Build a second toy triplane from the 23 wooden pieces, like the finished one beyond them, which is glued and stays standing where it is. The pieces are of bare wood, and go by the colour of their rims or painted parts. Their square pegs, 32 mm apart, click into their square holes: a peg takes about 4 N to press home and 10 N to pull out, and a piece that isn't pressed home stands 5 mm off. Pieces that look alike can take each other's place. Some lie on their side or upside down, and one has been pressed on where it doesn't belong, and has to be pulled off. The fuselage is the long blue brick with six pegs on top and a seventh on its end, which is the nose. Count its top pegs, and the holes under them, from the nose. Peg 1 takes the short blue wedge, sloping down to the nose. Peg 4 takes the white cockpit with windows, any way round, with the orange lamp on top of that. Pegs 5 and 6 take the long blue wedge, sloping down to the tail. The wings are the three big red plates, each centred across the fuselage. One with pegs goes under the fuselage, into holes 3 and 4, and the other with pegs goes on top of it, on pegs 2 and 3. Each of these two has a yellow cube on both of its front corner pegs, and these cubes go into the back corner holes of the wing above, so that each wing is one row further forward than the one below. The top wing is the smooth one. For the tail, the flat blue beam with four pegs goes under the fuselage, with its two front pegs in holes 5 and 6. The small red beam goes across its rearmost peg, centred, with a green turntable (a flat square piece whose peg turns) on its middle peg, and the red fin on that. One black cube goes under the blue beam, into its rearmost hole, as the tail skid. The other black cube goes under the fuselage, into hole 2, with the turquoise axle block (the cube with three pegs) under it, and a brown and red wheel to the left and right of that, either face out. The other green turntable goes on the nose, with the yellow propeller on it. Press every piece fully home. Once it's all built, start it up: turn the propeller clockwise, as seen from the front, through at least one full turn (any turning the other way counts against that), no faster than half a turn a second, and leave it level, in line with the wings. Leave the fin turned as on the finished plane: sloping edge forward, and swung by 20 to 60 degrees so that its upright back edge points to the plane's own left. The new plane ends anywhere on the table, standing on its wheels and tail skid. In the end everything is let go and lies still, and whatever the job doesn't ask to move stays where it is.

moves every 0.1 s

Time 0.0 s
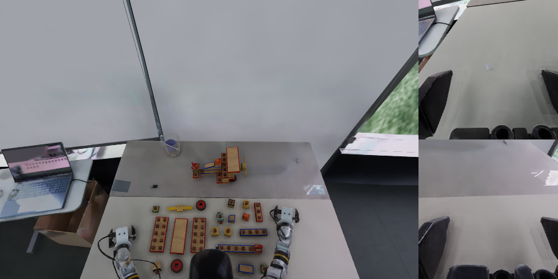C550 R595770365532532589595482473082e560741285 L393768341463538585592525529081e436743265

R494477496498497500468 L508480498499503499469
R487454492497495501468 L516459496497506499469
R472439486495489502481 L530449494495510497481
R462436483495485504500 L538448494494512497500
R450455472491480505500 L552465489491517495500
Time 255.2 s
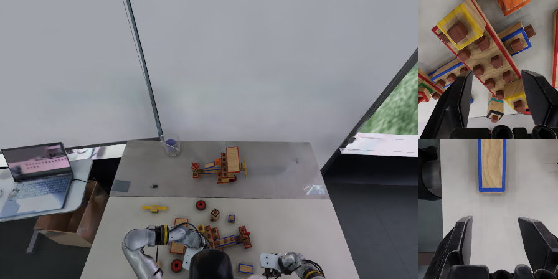C550 R553763296451587503508501600040e578689264 L488744311515598512408510538043e438687302

L489502485508535497500
L488503486507534497500
L488507486507534497500
L487510486507534497500
L488517486508534496500
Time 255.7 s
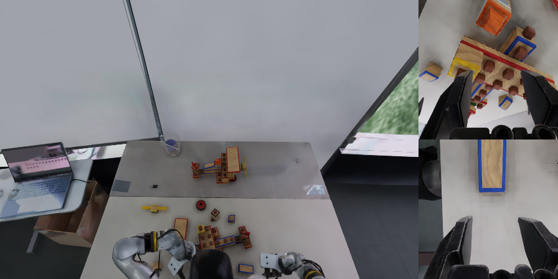C550 R553763296451587503508501600040e578689264 L484746305527595513434509575042e432689296

L487521487509534496500
L488530488509534497500
L488536490510534497500
L493525496508523498500e489525488
L496510502507512499500e495513493
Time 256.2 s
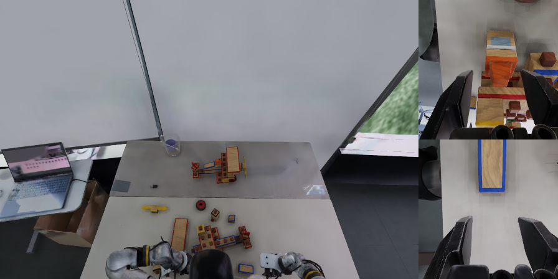C550 R553763296451587503508501600040e578689264 L479759300538592508476502597042e424700289

L500500503504504500500
hold
L499502497
L499502497
L499501497
L499501497
L499501498
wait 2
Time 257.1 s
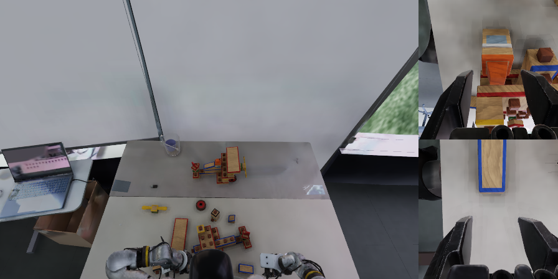C550 R553763296451587503508501600040e578689264 L479759300538592509478500598042e424702289

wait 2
L502509500499501500500
L504516500
L504517502
L503514504
L503512504
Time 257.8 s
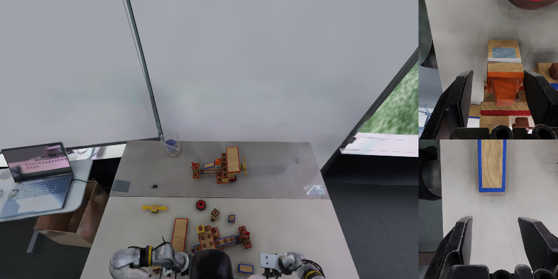C550 R553763296451587503508501600040e578689264 L480765299538592506479502598042e425706291

L503510504
L503508503
L503508503
L503505502
L502505502
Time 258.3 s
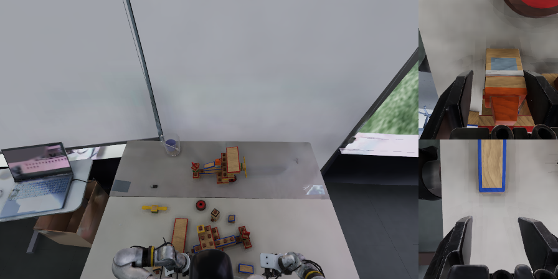C550 R553763296451587503508501600040e578689264 L481768300538592507479502598042e426709292

L503506502
L503504502
L502501502
L501500502501501500460
L501500501501501500460
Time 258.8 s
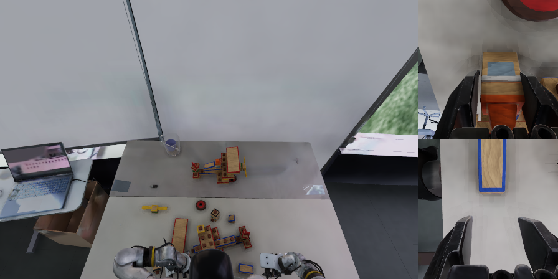C550 R553763296451587503508501600040e578689264 L481770300538592507479501598031e426710292

L501499501501500500469
L501499501501500500469
L501499500500500500469
hold
hold
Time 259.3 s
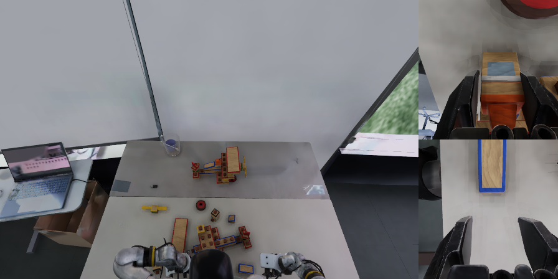C550 R553763296451587503508501600040e578689264 L482770300538592508479500598031e427711292

hold
hold
hold
L500483500
L500467499
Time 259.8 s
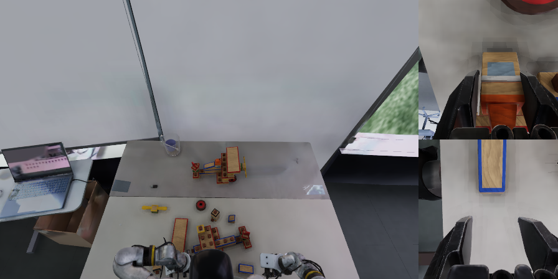C550 R553763296451587503508501600040e578689264 L481768301537592508479501598031e427709293

L500448497
L500439494
L501434494497500499490
L502434492495500499490
L516443504495499499490
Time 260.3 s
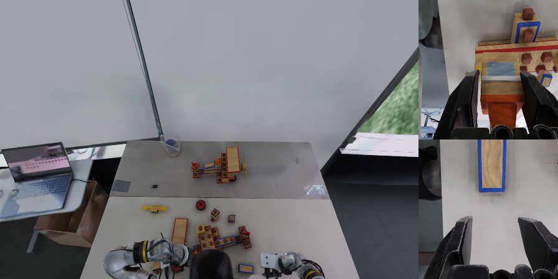C550 R553763296451587503508501600040e578689264 L481741302537592511480496598031e427690289

L530452516495498499490
L543478528494497499490
L547497537496494499490
L545523538498494499490
L540537540502494499490
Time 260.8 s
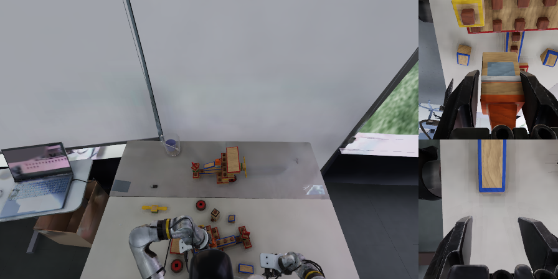C550 R553763296451587503508501600040e578689264 L500736312537593503481504598031e445686305

L530547532502495499490
L522547528504496498490
L510537520504496498490
L503528514504498498490
L500513509503499499490
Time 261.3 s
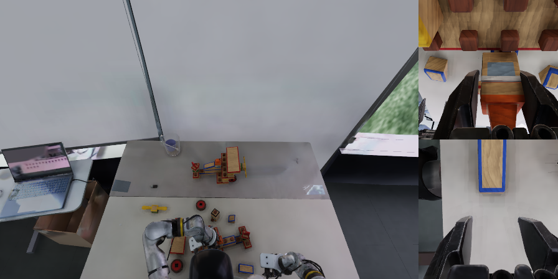C550 R553763296451587503508501600040e578689264 L506754319537593506477503597031e451699312

L501504506503500499490
L501499504
L501498503
L501498504
L501498503
L501498503
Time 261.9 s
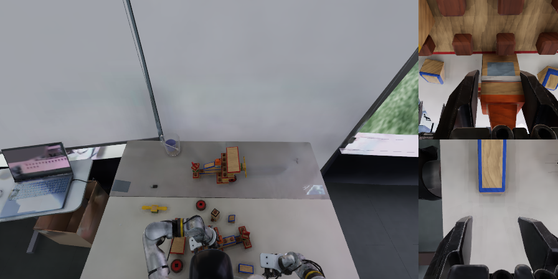C550 R553763296451587503508501600040e578689264 L506755320537593507477502597031e451700312

L501498502
L501498502
L501499501
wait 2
L500499501
L500499502501499499490
L499500502
